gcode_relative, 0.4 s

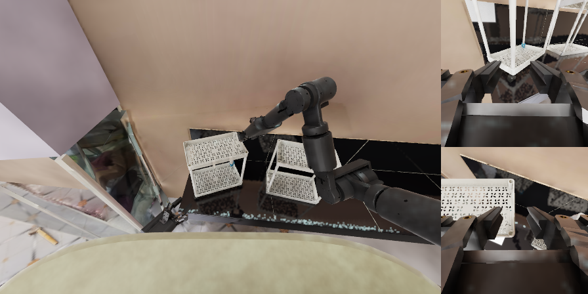R 627 -122 371, 55 17 -82, 30 -96 0, 42. L 440 171 114, 83 -51 -25, -52 -85 0, 48. Base. Camera 117 1 820, 71 0 -71, 0 -100 0

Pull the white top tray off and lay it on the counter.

T1 G91 G1 X0.0 Y0.0 Z0.0 A0.0 B0.0 C0.0 S40.4
T2 G91 G1 X0.0 Y0.0 Z0.0 A0.0 B0.0 C0.0 S47.2
M100 (base) 9.5 9.3 0.0
